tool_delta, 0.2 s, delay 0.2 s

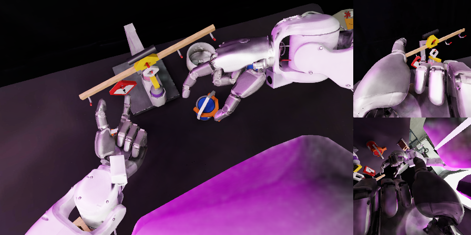R 59 531 214, -46 66 -59, 79 0 -62, 65, tips -50 -61 196, -47 -141 201, -24 -81 96, -2 -80 90, 17 -88 80. L -129 580 238, 3 -55 83, 55 71 45, 65, tips -50 61 189, -50 143 195, -24 86 93, -4 87 86, 15 92 76. Camera 795, 0 94 33, 100 0 0

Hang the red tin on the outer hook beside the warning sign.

R500500500500500500503t500499500 L505479471486558548502t500500500i500500500
